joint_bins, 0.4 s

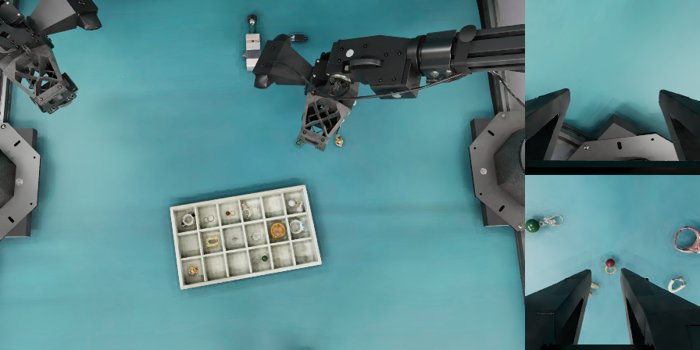R joints -17 13 25 0 53 10, 98 -121 39, -1 -2 -100, 90 -43 0, 19. L joints 43 -22 49 0 64 7, 139 314 109, -1 1 -100, -81 -59 0, 63. Camera -152 -8 794, 20 0 -98, -2 -100 0

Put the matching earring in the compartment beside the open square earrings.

128 128 128 128 128 128 76 128 128 128 128 128 128 254
